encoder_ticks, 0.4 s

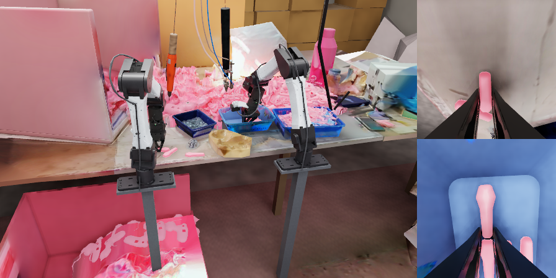R joints 12 115 76 -45 -17 -75, 362 -182 18, 2 31 -95, 100 -4 1, 21. L joints -15 89 45 -46 0 -96, 224 248 15, 0 0 -100, 99 -16 0, 22. Camera -950 274 727, 85 -18 -50, -20 -98 0
2182,3358,2907,1534,1851,1190,21,1876,3064,2556,1528,2050,957,22

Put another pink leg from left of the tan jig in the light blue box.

2176,3322,2908,1528,1850,1189,21,1878,3024,2546,1525,2053,959,0
